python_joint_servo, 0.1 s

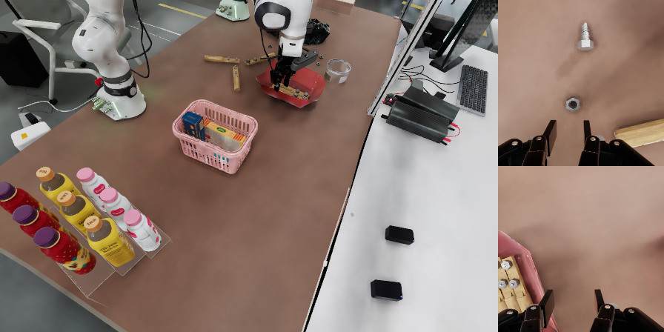R joints 22 25 2 -98 -1 123 47, 598 -248 180, -1 0 -100, -37 -93 1, 50. L joints -21 22 -13 -124 9 143 6, 470 227 60, -2 2 -100, -73 -69 0, 35. Camera 847 -1137 852, -22 55 -80, 89 45 6
right.servo_j([0.379, 0.437, 0.043, -1.711, -0.018, 2.142, 0.829])
right.gripper.move(0.050)
left.servo_j([-0.369, 0.390, -0.220, -2.160, 0.163, 2.502, 0.104])
left.gripper.move(0.035)

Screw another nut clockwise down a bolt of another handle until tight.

left.servo_j([-0.381, 0.397, -0.213, -2.139, 0.151, 2.515, 0.063])
left.gripper.move(0.036)
